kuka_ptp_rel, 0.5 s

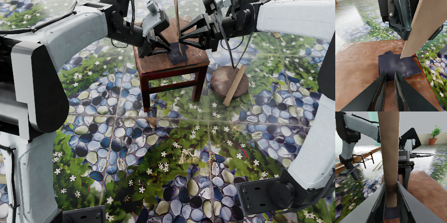R joints 5 123 89 -21 -83 -52, 442 -85 330, -1 99 -11, 100 0 -4, 24. L joints -22 139 118 -36 53 51, 475 -44 264, 0 -86 -51, -100 -1 0, 20. Camera 67 18 677, 40 -7 -92, -14 -99 2

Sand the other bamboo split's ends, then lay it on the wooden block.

R: PTP_REL {A1 0.00, A2 2.46, A3 0.27, A4 1.95, A5 0.33, A6 -1.38}
R: GRIP(0.0)
L: PTP_REL {A1 0.00, A2 -0.06, A3 -0.10, A4 0.05, A5 0.00, A6 0.00}
L: GRIP(20.0)
